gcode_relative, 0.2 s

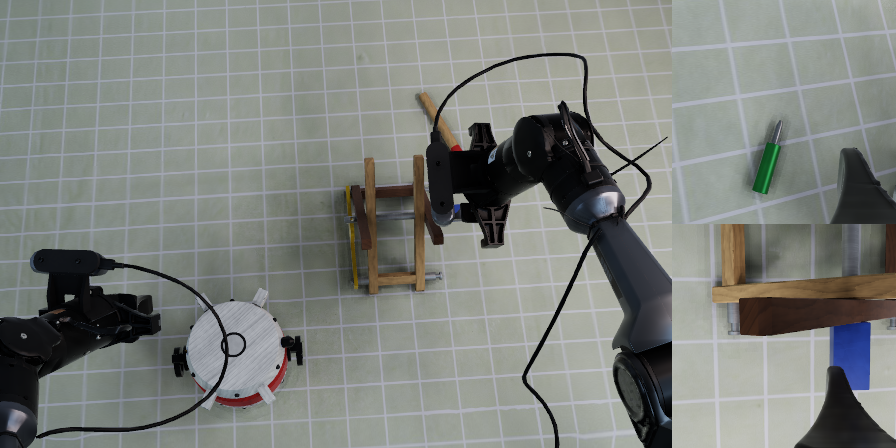R 399 -127 125, 13 26 -96, 99 3 14, 30. L 290 271 105, 48 -33 -82, -18 -94 28, 27. Camera -5 42 1074, 37 -2 -93, -4 -100 0

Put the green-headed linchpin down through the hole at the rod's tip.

T1 G91 G1 X0.0 Y0.0 Z0.0 A0.0 B0.0 C0.0 S29.6
T2 G91 G1 X-6.1 Y17.5 Z-29.1 A7.6 B-0.6 C-9.0 S26.8
